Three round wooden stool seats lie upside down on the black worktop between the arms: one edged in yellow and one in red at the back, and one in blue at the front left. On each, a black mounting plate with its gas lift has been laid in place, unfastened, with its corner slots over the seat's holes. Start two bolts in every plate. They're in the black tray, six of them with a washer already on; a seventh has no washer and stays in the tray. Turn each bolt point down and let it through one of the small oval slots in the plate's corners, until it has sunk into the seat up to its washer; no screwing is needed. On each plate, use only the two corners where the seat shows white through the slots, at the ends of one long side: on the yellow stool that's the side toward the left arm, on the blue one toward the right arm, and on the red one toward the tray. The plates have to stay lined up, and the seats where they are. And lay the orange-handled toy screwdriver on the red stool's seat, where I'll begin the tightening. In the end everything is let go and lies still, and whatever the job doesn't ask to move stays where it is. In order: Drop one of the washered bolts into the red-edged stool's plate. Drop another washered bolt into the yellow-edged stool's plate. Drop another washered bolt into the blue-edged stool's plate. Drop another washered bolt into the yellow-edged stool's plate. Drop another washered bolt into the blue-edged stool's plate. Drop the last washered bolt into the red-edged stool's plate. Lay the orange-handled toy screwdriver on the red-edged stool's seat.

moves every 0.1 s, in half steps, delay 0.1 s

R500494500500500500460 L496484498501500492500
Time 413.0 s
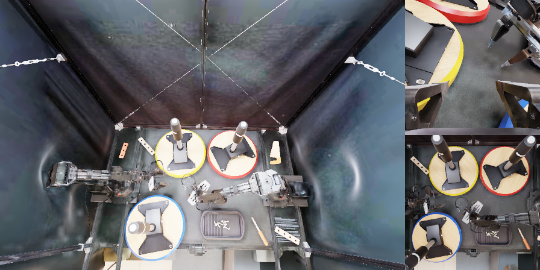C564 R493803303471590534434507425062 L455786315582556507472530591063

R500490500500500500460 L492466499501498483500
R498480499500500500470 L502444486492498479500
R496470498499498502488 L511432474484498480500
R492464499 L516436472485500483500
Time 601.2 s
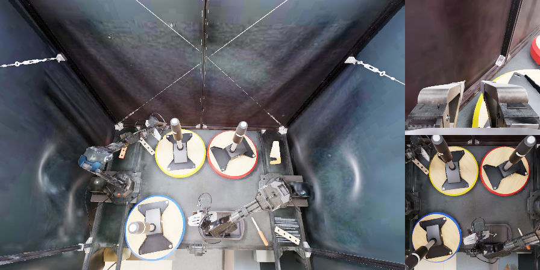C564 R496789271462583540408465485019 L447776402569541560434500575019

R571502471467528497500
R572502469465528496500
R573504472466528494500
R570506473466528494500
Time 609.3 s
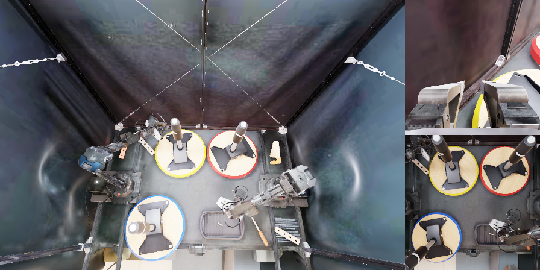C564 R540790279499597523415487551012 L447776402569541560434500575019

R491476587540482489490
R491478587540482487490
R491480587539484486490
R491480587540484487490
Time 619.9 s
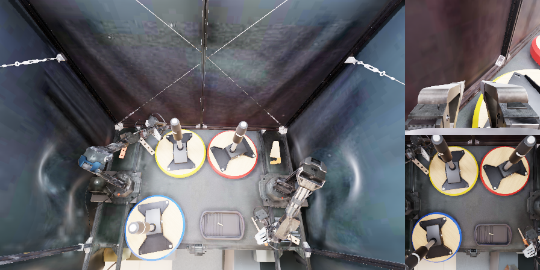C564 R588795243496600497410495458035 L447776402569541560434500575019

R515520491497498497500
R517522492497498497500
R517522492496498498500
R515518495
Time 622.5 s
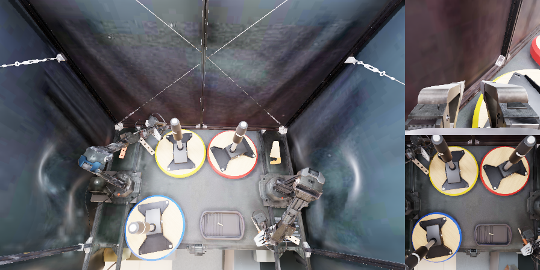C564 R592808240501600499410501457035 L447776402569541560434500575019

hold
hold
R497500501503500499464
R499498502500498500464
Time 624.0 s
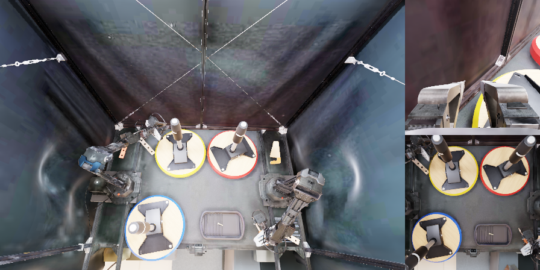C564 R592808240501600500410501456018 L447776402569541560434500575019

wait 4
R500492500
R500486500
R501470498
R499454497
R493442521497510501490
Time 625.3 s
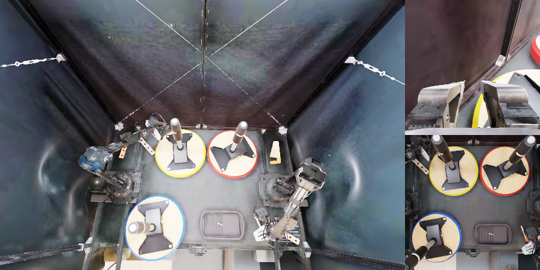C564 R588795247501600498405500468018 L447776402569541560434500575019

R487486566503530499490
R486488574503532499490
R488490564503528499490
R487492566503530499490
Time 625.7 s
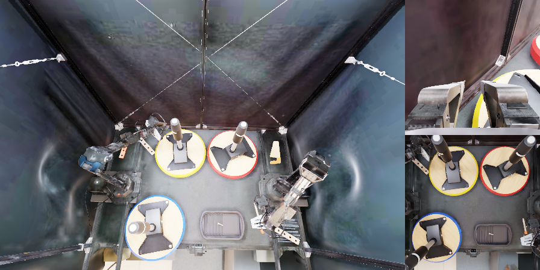C564 R584791259500600498401500489018 L447776402569541560434500575019

R487492573503532499490
R488494564503530499490
R489496567503530497490
R487496573502532496490
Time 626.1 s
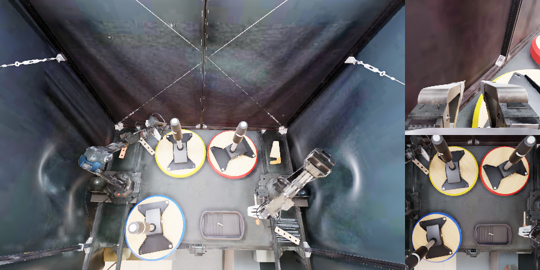C564 R581789269499600498400499506018 L447776402569541560434500575019

R489498563502528496490
R491498563502530496490
R488498569502532496490
R492502560502526496490
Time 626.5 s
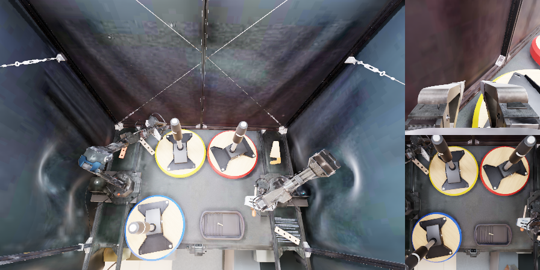C564 R578787279499600499403499523018 L447776402569541560434500575019

R491502561502528496490
R491500568502530496490
R492502560502528496490
R489502561502530496490
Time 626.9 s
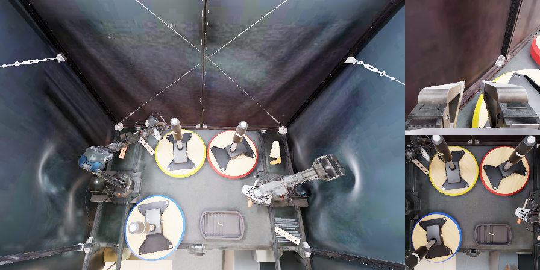C564 R574786292499600499410499544018 L447776402569541560434500575019

R487502566501530498490
R487502557501526498490
R483500560501528498490
R479498565501530498490
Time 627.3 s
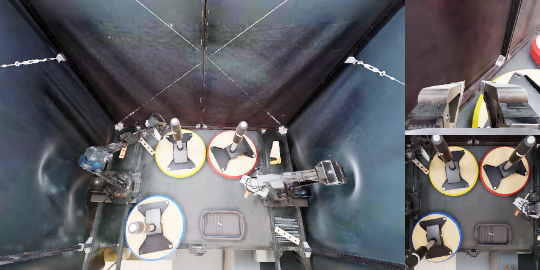C564 R572786301499600500417500556018 L447776402569541560434500575019

R482500558501528498490
R479502560500528500490
R476502566498530499490
R480502559500526500490
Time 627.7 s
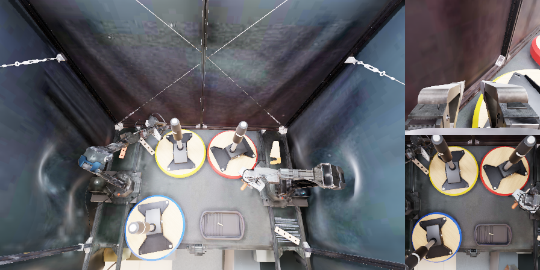C564 R569785311500600500429500570018 L447776402569541560434500575019

R479504560501528498490
R475506565501530498490
R480506559500528500490
R481512559500526500490
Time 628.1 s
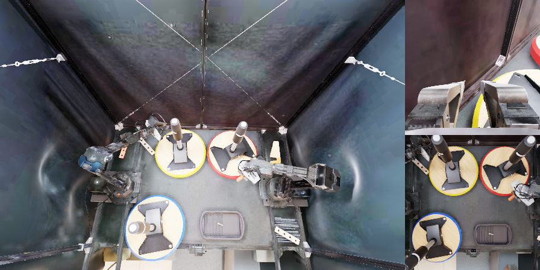C564 R566786322500600500442500582018 L447776402569541560434500575019

R480514557500526500490
R486512544500520500490
R487516536500516500490
R488522529498512499490
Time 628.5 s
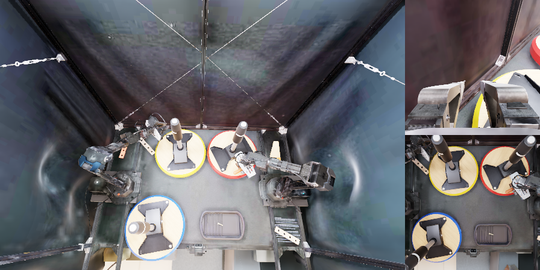C564 R563788331500600500454500589018 L447776402569541560434500575019

R488520528500510500490
R495522517500508500490
R495520507
R499522502
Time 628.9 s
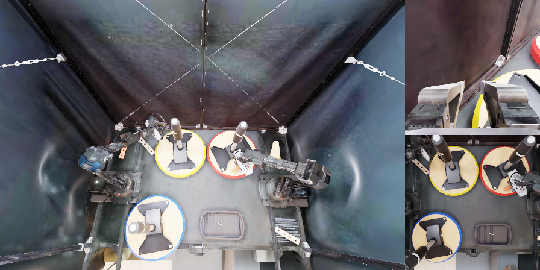C564 R561791335499600500458499591018 L447776402569541560434500575019

R504518500
R508520497
R508522497
R509520495
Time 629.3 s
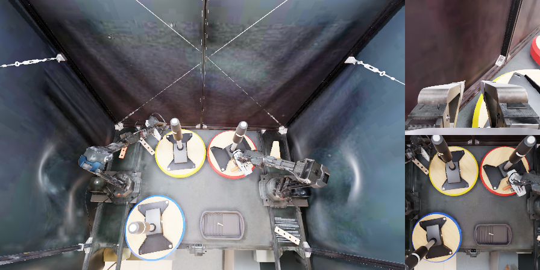C564 R560793336498600501458499591018 L447776402569541560434500575019

R510518496
R510516496
R508514497
R509514495
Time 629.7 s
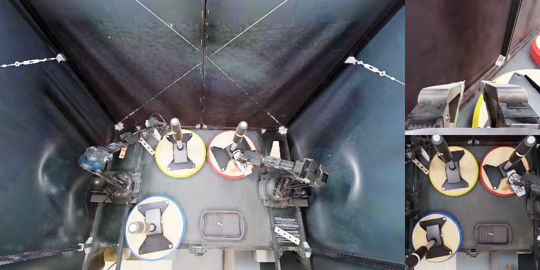C564 R560794336498600501458499591018 L447776402569541560434500575019

R509514493
R509512493
R509510493
R509508495
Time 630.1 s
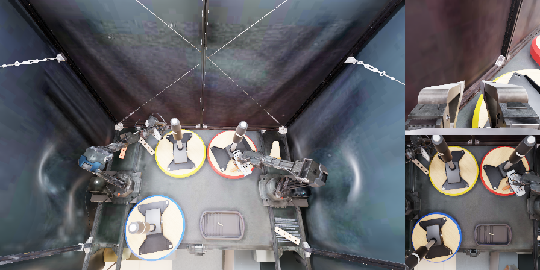C564 R560795336498600501458499591018 L447776402569541560434500575019

R509508495
R506508496
R506504496
R503502499
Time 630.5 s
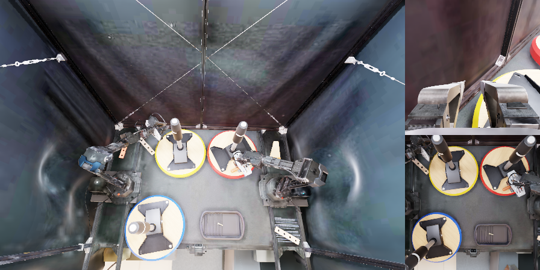C564 R561796335500600500459500591018 L447776402569541560434500575019

hold
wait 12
R501500498500500500514
R498500499500500500511
R500500500500500500509
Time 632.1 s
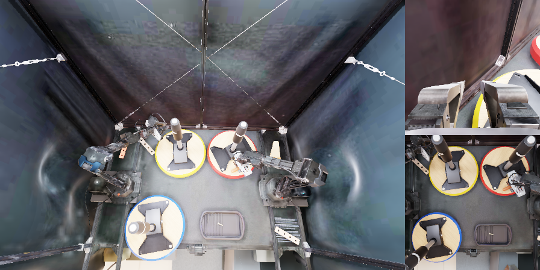C564 R561796335500600500459500591027 L447776402569541560434500575019

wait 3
R500494500
R500490500
R498476499
R495464502
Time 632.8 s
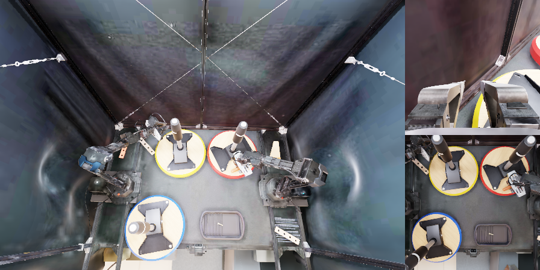C564 R562796335501600499459501591027 L447776402569541560434500575019

R492444499
R492430492
R491410470503502503500
R492400447501502503500
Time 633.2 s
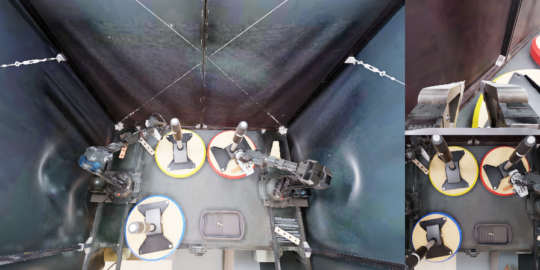C564 R563788334501600499460501592027 L447776402569541560434500575019

R498404428501506503500
R509414421503512503500
R523458466503510503500
R535498515501508503500
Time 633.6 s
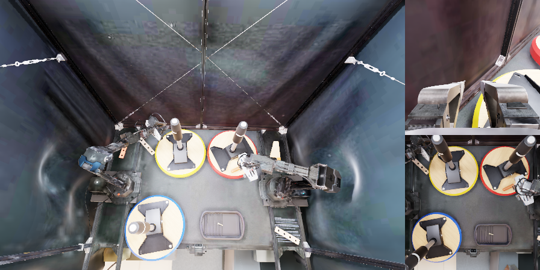C564 R564774322501600500465501594027 L447776402569541560434500575019

R542526544500510500500
R548530551500510500500
R547526544500506500500
R541520537
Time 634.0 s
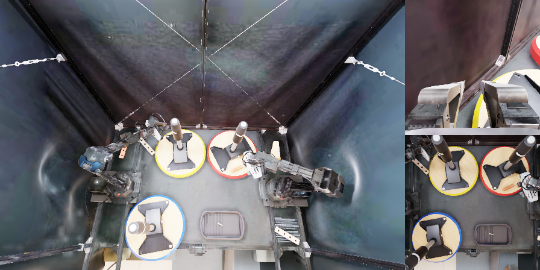C564 R572777329501600500470500595027 L447776402569541560434500575019

R533516529500504500500
R522510520
R521504513
R520502509
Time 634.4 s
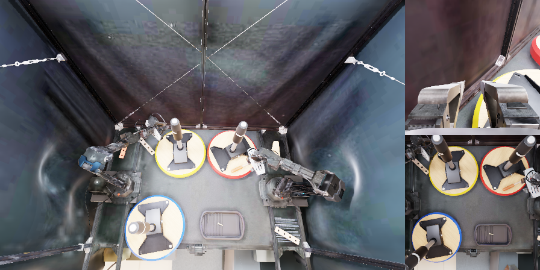C564 R577779334501600500472500596027 L447776402569541560434500575019

R521500507
R519500506
R518500503
R516500504
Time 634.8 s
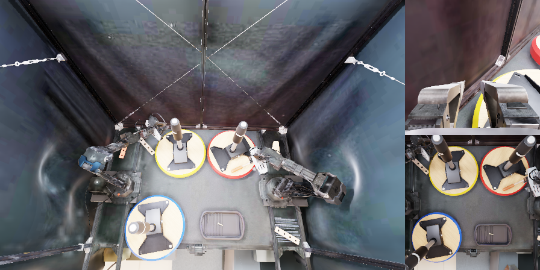C564 R581779335500600500472500596027 L447776402569541560434500575019

R517500505
R512500503
R508500501
hold
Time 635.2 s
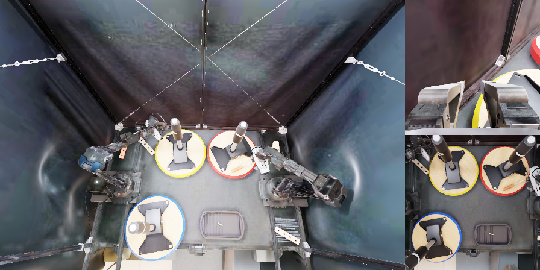C564 R583779336500600500472500596027 L447776402569541560434500575019

hold
hold
hold
hold
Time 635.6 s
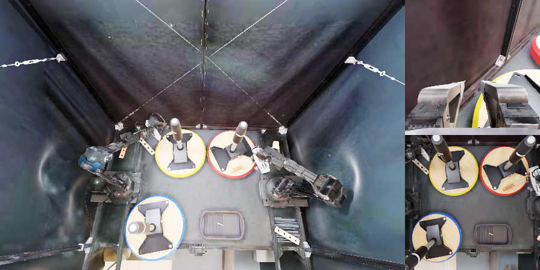C564 R583779336500600500472500596027 L447776402569541560434500575019

hold
hold
hold
hold
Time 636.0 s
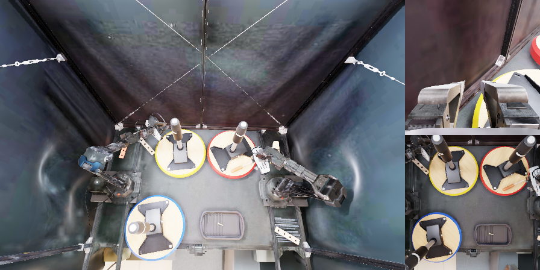C564 R583779336501600500472500596027 L447776402569541560434500575019

hold
hold
hold
hold
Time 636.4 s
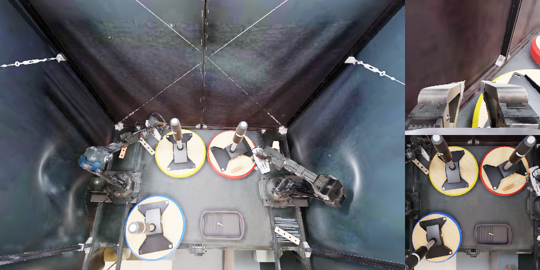C564 R583779336501600500472500596027 L447776402569541560434500575019

done
